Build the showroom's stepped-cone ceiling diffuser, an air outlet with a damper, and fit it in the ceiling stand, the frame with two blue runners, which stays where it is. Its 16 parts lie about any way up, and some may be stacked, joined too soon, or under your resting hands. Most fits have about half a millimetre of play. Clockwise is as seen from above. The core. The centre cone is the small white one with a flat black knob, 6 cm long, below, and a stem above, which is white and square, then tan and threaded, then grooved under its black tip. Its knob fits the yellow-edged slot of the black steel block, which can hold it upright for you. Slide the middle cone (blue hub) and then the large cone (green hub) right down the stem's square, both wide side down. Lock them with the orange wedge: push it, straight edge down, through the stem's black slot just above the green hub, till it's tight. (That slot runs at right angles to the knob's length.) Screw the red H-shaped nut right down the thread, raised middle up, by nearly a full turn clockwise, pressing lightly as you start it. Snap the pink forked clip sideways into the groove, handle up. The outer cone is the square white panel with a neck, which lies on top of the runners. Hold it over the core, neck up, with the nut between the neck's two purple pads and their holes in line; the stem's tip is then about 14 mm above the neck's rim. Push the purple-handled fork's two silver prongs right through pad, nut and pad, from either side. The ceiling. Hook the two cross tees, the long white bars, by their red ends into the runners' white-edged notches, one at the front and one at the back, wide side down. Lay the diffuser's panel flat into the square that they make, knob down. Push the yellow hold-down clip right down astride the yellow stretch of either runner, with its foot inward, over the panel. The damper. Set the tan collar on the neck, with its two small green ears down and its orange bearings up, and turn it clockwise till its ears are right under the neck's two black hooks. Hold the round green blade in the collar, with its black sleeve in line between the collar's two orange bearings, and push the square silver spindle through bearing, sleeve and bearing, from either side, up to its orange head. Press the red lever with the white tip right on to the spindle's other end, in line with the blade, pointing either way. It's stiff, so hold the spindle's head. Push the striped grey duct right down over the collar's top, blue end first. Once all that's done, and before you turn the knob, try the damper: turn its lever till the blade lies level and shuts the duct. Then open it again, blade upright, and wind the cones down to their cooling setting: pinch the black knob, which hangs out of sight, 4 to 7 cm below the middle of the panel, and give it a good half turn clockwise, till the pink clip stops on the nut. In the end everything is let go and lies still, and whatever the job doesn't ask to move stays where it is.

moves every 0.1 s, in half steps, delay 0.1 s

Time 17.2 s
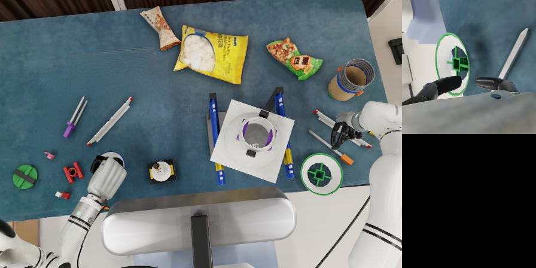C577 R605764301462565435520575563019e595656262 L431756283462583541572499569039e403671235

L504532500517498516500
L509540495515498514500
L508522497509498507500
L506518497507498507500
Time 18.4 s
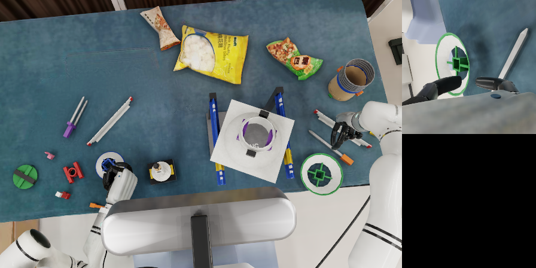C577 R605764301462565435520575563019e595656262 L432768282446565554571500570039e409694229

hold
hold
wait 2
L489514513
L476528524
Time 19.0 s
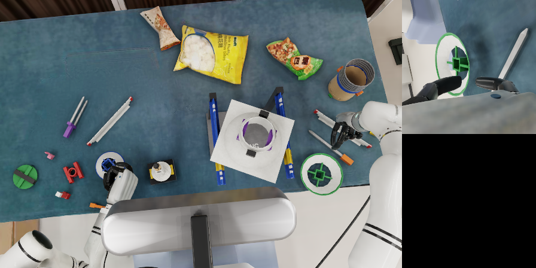C577 R605764301462565435520575563019e595656262 L432769283447564555572499570039e409696228

L476526522
L482520516
L491512509498500500490
L496506504498500500490
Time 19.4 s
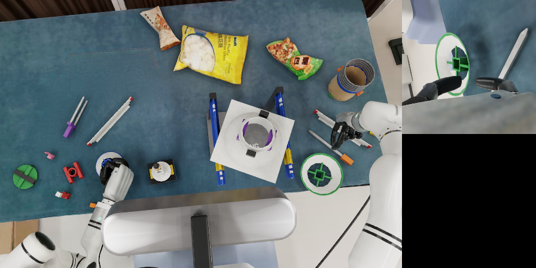C577 R605764301462565435520575563019e595656262 L428773287447564555571500570039e410697227

L500502502500500500464
L500502502500500500468
L502502502500500500477
L500502500500500500477
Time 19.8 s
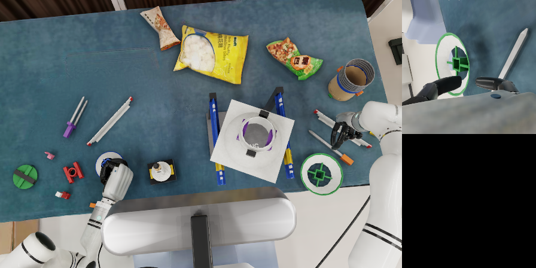C577 R605764301462565435520575563019e595656262 L428773287447564555572500570029e410697227

L500502500498500500477
hold
hold
L500482500
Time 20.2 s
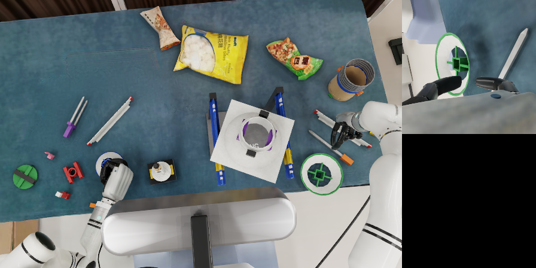C577 R605764301462565435520575563019e595656262 L428773287447564555572500570029e410696228

L500462500
L498448504
L497446506
L497466506
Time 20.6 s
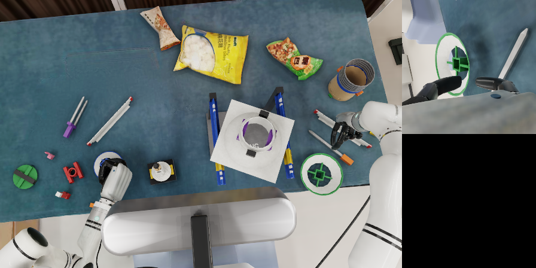C577 R605764301462565435520575563019e595656262 L428765286447565554572501570029e408691230

L497484506
L500494504
L500496504
L500496504
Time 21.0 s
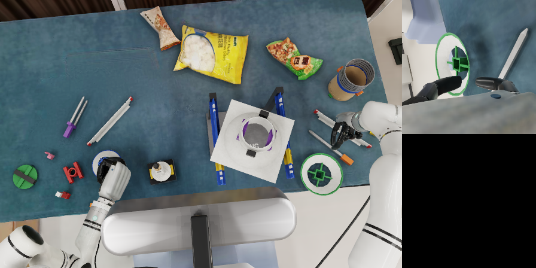C577 R605764301462565435520575563019e595656262 L428764287447565554572500570029e407688231

L500496502
L500496502
L500496504
L500496504
L500496504
L498498502
L498498502
L500498502
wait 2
L520456504502508500490
L540412504502514500490
L545390508502518498490
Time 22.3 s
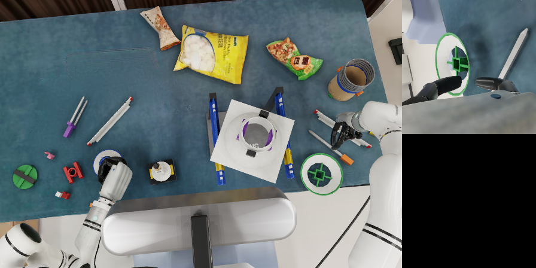C577 R605764301462565435520575563019e595656262 L432756287449565557575500566029e406682234

L541392508500518498490
L541392508500518500490
L543392508502518500490
L556402503502524500490
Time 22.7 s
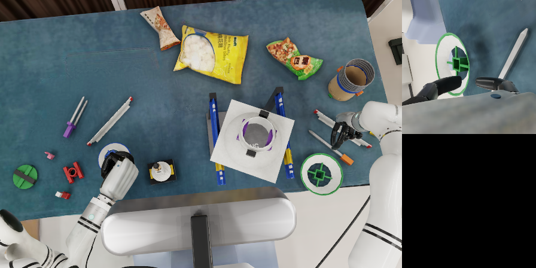C577 R605764301462565435520575563019e595656262 L442734288458566563583499556029e406663240

L568412499502528502490
L571450491500528502490
L570484485500528500490
L564504482500526502490
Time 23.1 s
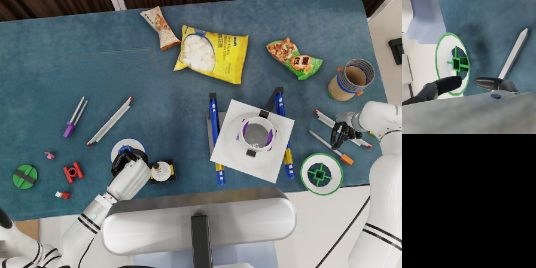C577 R605764301462565435520575563019e595656262 L456723286471565570592499539029e410650242

L539502488500516500490
L529510489500512500490
L529516489500512502490
L533518487500512502490
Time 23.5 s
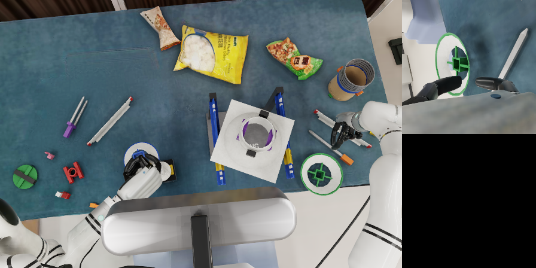C577 R605764301462565435520575563019e595656262 L463725284478565573596500529029e412651244

L527514491500510500490
L523512492500508500490
L517508494500506500490
L515506495500506500490
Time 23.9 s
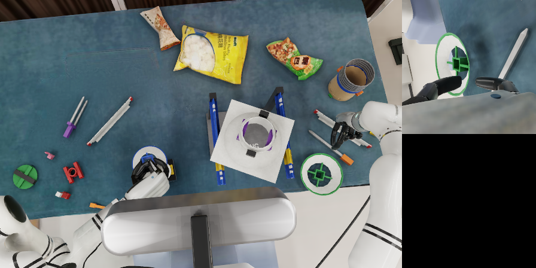C577 R605764301462565435520575563019e595656262 L468727282482565574597500524029e413654246

L515506495
L515508495500506500490
L515508495
L510506497
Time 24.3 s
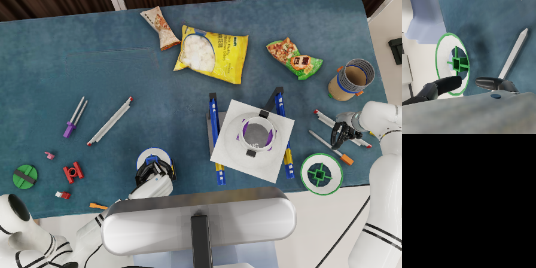C577 R605764301462565435520575563019e595656262 L470728282484565575598500521029e414655246

L506502497
Le492498495
hold
hold
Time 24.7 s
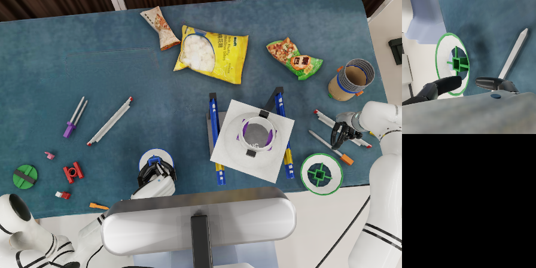C577 R605764301462565435520575563019e595656262 L471729281485565575598500520029e414656246

hold
hold
L500506502
L498512502
L500514500
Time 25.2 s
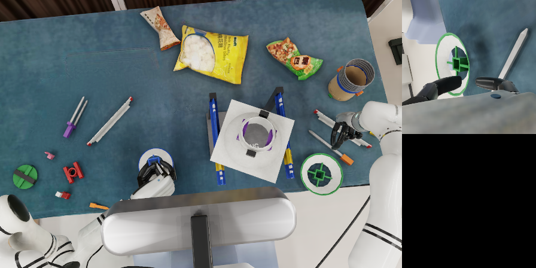C577 R605764301462565435520575563019e595656262 L471729282484564575598500520029e413656246

L500514498
L500514500
L500514500
L502514500
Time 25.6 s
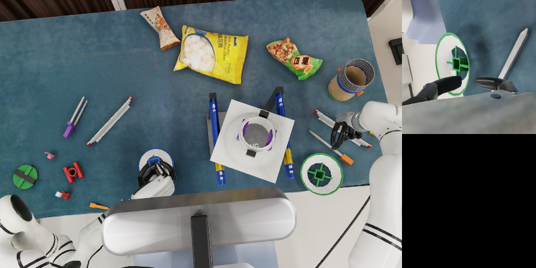C577 R605764301462565435520575563019e595656262 L471732282484564575598500520029e413659246

L500514500
L500514500
L500514500
L500514498
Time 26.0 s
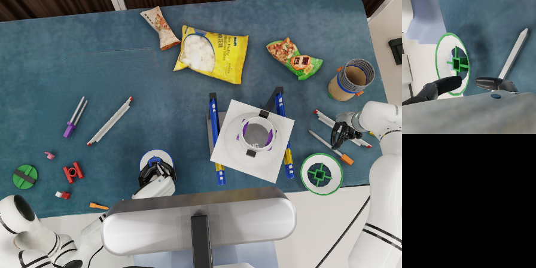C577 R605764301462565435520575563019e595656262 L471734282484564575598500520029e413661246

L500514498
L502514500
L502514500
L500514500
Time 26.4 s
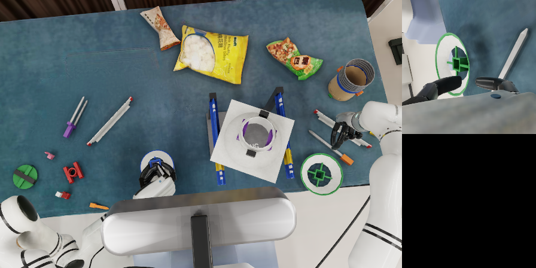C577 R605764301462565435520575563019e595656262 L471737282484564575598500520029e414664246

L500514500
L500514500
L500514500
L500514500
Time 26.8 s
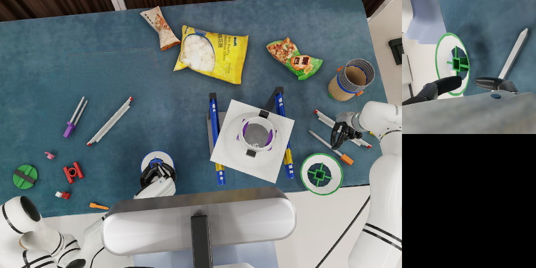C577 R605764301462565435520575563019e595656262 L471740282484564575598500520029e414667246

L502514500
L502510500
L500510500
L500512500
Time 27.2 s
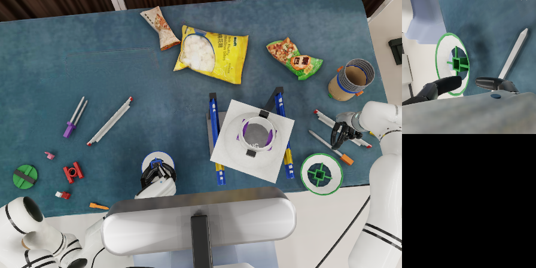C577 R605764301462565435520575563019e595656262 L471742282484564575598500520029e414669246

L500514498
L500514498
L500514500
L502514500
